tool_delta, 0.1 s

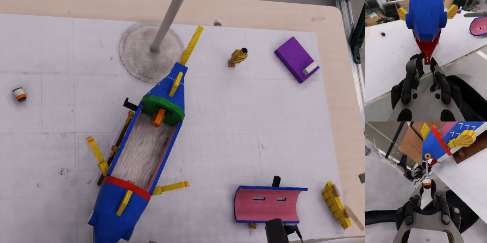R 246 733 -33, -96 16 22, 27 69 67, 18. L 62 803 -18, 35 22 91, 93 3 -36, 14. Camera 852, 26 92 28, 96 -27 0

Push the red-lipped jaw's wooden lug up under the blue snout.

R500500500500500500482 L504499500500500500486
